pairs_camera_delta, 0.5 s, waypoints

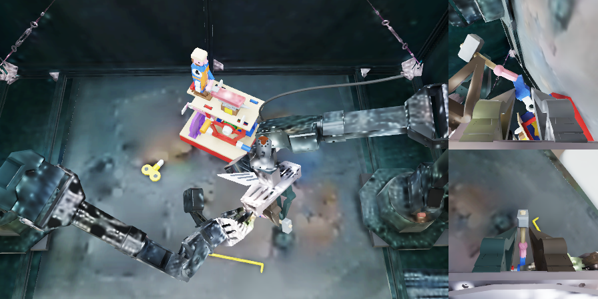R 115 146 849, 16 83 54, -67 49 -56, 16. L 61 130 888, 68 -49 54, -47 27 84, 20. Camera 961, 1 -45 -89

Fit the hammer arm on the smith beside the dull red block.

R: position x=-5 y=-22 z=-15 rotation rx=+0.1 ry=-0.1 rz=-0.1 grip=+1 | L: position x=+0 y=+0 z=+1 rotation rx=-0.3 ry=+0.0 rz=-0.2 grip=-20
